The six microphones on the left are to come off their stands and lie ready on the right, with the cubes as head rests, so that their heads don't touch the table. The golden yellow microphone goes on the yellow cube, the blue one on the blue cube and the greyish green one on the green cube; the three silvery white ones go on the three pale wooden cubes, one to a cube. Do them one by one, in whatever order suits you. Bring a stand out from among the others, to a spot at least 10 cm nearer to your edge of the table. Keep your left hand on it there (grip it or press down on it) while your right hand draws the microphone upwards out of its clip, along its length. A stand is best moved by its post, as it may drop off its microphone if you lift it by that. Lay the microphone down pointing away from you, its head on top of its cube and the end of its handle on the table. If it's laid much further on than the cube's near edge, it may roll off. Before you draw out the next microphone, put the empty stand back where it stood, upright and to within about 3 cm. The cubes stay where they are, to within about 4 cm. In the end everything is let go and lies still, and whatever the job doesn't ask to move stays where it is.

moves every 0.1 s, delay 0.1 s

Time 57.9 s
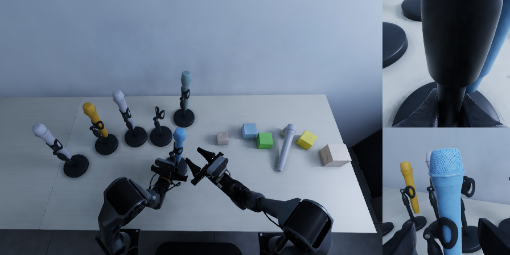C560 R496684324427498568566521572061 L478729334528548583595500468016

R479498522500499499500 L498509496496500501490
R475500527 L498509496496500501490
R474502530 L498509496496500501490
R474503529 L498509496496500501490
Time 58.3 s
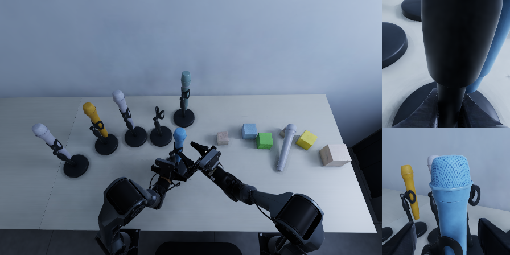C560 R488682332426496567565519573061 L478729334528548583595500468016

R479504524 L498509496496500501490
R484504518 L498509496496500501490
R492504511499501498460 L498509496497500501490
R497504506499501499460 L498509496497500501490
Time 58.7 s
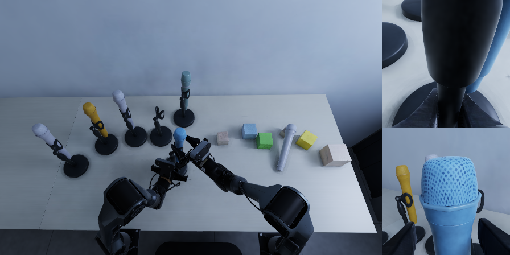C560 R482682339426497567565519573048 L478729334528548583595500468016

R500503504499501499460 L498508496496500501490
R500503502499500499462 L498508496496500501490
R500503502499500499462 L498509495496500502490
R500503502499500499462 L498509495496500502490
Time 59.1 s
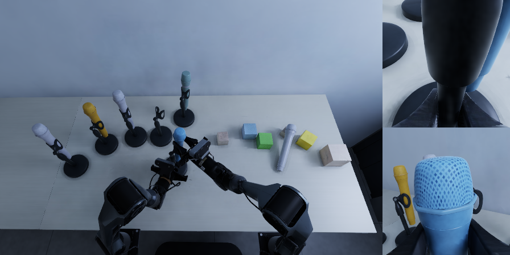C560 R482682339426497567566520573038 L478729334528548583595499468016

R500497502 L498509496496500502490
R501490503 L497509496496500502490
R502480504 L497509496496500502490
R504470505 L498509495496500502490
R506456506 L498509495496500502490
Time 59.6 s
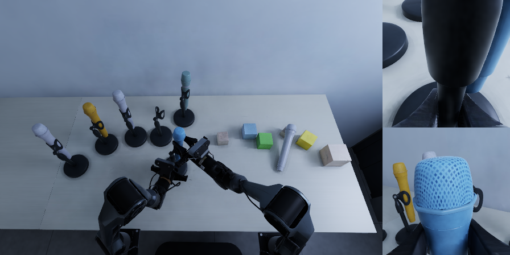C560 R482682339425503566566519573038 L478729334528548583595499469016

R508443507502501503490 L498509495496500502490
R508438508504501505490 L497509496496500502490
R510425509506502508490 L496509496496500503490
R510426509508502512490 L496510495496500504490
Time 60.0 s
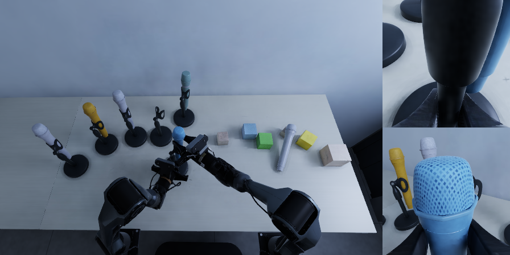C560 R482682340425516565567518573038 L479729334529547583595497469016

R509429508510502514490 L495510494496501504490
R509425508509502514490 L494510494496500504490
R507445505505501508490 L495510494496500504490
R507445505503501505490 L495510494496500504490
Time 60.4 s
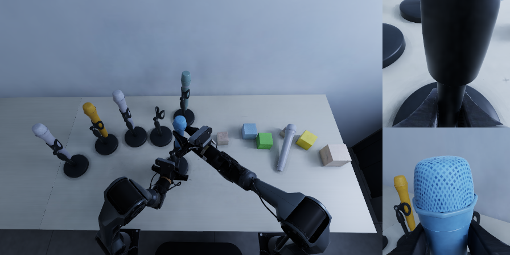C560 R484664343426504567566519572038 L479729334529547583595498468016

R508442505503500504490 L495510494496500504490
R508450504502500503490 L494510495496500503490
R516462505500503501490 L494510495496500503490
R523473506497506498490 L494510494496500503490
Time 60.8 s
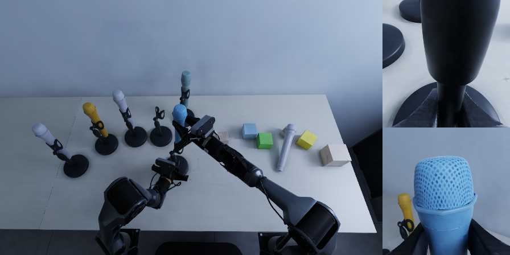C560 R486650344426501567566519573038 L479729334529547583595498468016

R531491508493509494490 L494509494496499503490
R536504510491511492490 L494509495496499503490
R538515511489512492490 L497498498499499501490
R539522511488513491490 L499488501501500499490
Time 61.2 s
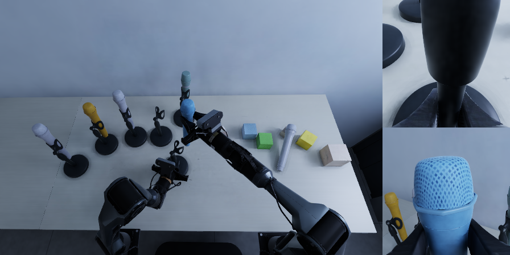C560 R495650347434513574574520564038 L479729334529548583595499468016

R532522509490511492490 L500484502502500499490
R532524508489510492490 L505473509503501499490
R533525508489510493490 L509461516505503500490
R531522507490510493490 L512456521507504500490
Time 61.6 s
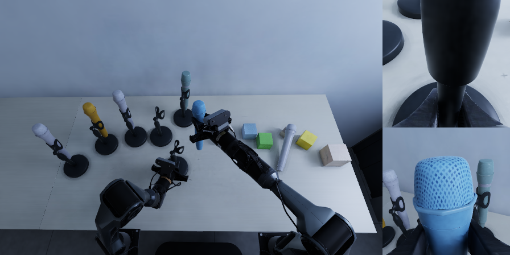C560 R505659349444528578583520552038 L479729333529553580594498467016

R530522507490510493490 L520455532510507498490
R529521506491509493490 L527457540512510497490
R531522506490510494490 L532459544512512497490
R524516504493507495490 L527463536511509497490
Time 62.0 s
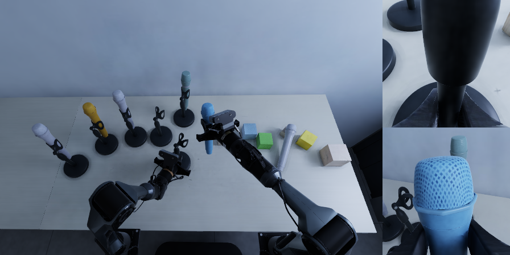C560 R513667352454541579589518542038 L485723341536552578591499459016

R524517504492508495490 L527468535510509497490
R526519505492508494490 L529471537509510497490
R529524506490509494490 L533470543510511497490
R524519505492508495490 L528468536510509496490
